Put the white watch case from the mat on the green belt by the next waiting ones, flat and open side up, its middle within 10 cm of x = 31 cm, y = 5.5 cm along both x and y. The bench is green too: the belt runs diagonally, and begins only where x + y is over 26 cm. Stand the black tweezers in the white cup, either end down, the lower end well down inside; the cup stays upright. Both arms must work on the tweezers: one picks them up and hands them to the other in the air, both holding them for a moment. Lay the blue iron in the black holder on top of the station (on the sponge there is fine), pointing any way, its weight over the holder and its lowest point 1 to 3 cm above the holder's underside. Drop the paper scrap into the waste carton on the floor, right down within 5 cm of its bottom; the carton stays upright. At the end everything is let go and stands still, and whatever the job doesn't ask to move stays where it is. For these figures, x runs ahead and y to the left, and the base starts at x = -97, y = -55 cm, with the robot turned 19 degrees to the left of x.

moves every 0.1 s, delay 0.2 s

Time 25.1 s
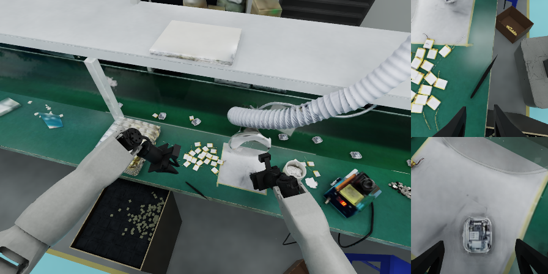C554 R560708351480576561595500531072e586656211 L476678340563577491485501401028e397629247 E500553

R498499501
R498499501
hold
hold
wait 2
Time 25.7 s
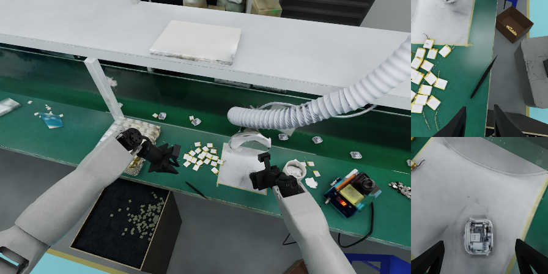C554 R559708351480576562595500531072e586656211 L476678340563577491485501401028e397629247 E500553

R499509502
R499515503
R498518503499501500500
R498514502
R498510503
R500508503
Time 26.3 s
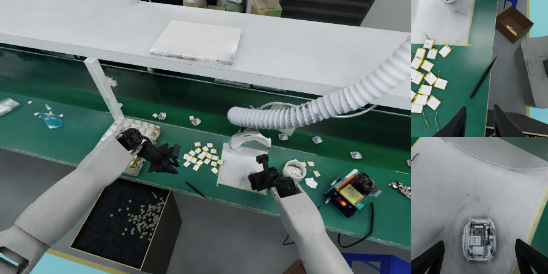C554 R558713352480576561595500531072e585656212 L476678340563577491485501401028e397629247 E500553

R501507503500501500500
R501507502
R500507502
R501507502500501499500
